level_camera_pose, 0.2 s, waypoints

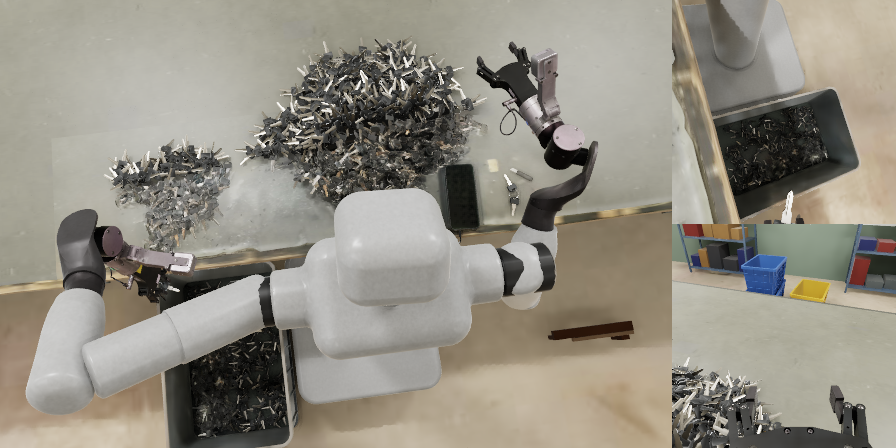R 349 1101 566, -39 24 89, 91 -2 41, 71. L -392 1269 89, 24 93 -27, -13 -24 -96, 23. Camera 1350, 0 98 18, 100 0 0
R587775392461524589591498541071 L402817272524593473487476404023

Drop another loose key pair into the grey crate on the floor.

L391821260524593471490472404013
